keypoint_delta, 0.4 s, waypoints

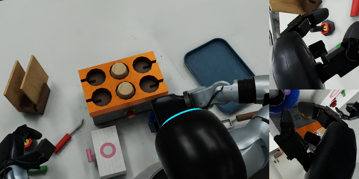R 82 875 323, -15 92 36, -84 7 -54, 18, tips 13 74 130, 13 95 130, -36 41 63. L -246 858 242, 47 83 29, 43 7 -90, 44, tips 1 -61 132, 2 -111 132, -41 -45 60. Camera 950, 0 90 43, 100 0 0

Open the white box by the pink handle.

R500500500505500503496501497t500500500i500499500 L577548498541466456561475487t500502500i500499500
